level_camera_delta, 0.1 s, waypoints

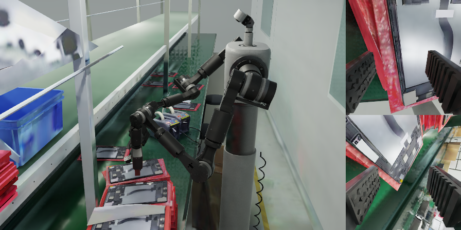R -213 764 1577, -38 59 -72, -28 -81 -52, 48. L -165 778 1403, -4 96 27, -15 -27 95, 50. Camera 930, 0 34 94, 100 0 0

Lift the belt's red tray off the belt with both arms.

R500497500493510495501 L500500500500500500498
